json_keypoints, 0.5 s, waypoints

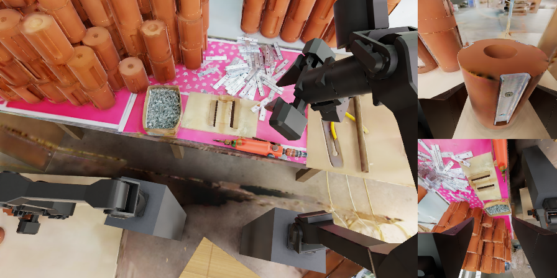R 236 -74 286, 28 51 -81, -95 28 -15, 56. L -72 718 -236, -13 89 -43, 99 15 0, 74. Camera -68 4 678, 42 8 -91, 20 -98 0
{"right": {"points": [202.3, -135.0, 383.2, 271.8, -84.4, 291.2, 199.5, -63.1, 279.9]}, "left": {"points": [-56.2, 611.1, -184.1, -25.7, 725.1, -236.0, -118.8, 711.3, -235.7]}}

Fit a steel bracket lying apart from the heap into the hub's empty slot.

{"right": {"points": [202.5, -135.0, 383.2, 271.7, -84.4, 291.0, 199.6, -63.1, 279.9]}, "left": {"points": [-56.4, 610.7, -187.9, -45.4, 719.8, -243.7, -98.7, 712.0, -243.5]}}
